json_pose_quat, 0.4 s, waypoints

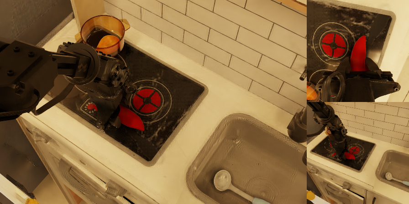R 278 75 90, 12 3 -99, -97 -23 -12, 27. Camera 44 -179 689, 41 31 -86, 60 -80 0
{"arm": {"position": [0.278, 0.075, 0.090], "rotation": [0.051, -0.783, 0.619, -0.037], "gripper": 0.027}}

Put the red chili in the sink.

{"arm": {"position": [0.285, 0.055, 0.104], "rotation": [0.052, -0.777, 0.626, -0.034], "gripper": 0.000}}
